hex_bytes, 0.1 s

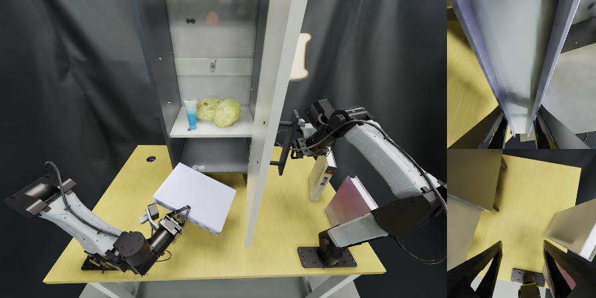R 308 429 515, -10 89 45, 98 1 20, 66. L -124 519 320, 53 0 85, 25 -96 -16, 36. Camera 723, 0 61 79, 100 0 0

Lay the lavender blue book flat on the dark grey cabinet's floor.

8228B58167B381288253C82280F85980583778EFFF
